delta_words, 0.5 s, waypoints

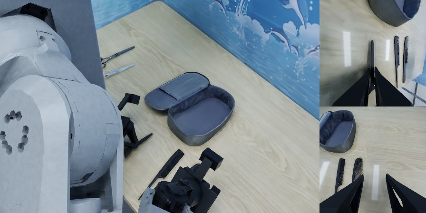R 107 864 427, 46 71 54, 75 2 -66, 49. L -71 928 585, 61 78 -16, 59 -57 -57, 9. Camera 948, 0 79 61, 100 0 0

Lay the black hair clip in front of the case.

R right 0 open 1 L right 2 away 1 tipaway 0 close 5
